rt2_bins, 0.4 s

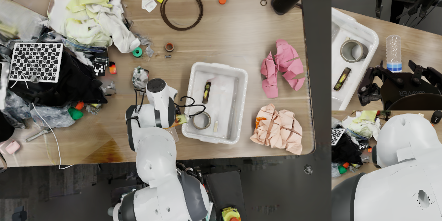R 474 55 67, -34 -9 -94, -24 97 0, 87. Camera 404 61 1352, 10 -1 -100, -9 -100 0

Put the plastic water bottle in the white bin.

0 128 128 118 128 128 128 0
